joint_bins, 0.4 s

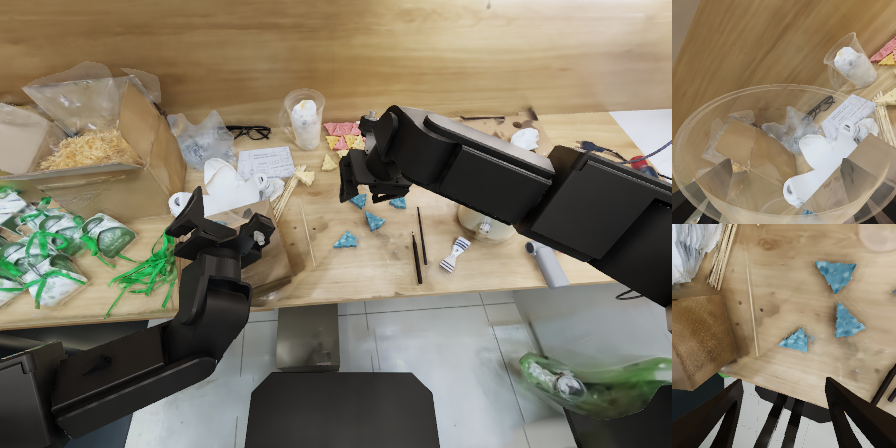R joints -50 20 69 -93 -74 -51 71, 541 -18 146, 2 32 -95, 20 -93 -31, 64. L joints 10 -40 -66 108 -41 50 -59, 483 203 203, 99 14 -4, 6 -64 -77, 85. Torso joints 13. Base. Camera 219 28 594, 51 0 -86, 0 -100 1

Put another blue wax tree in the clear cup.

121 122 168 170 154 138 122 167 128 128 128 128 128 128 128 202 128 128 128 128
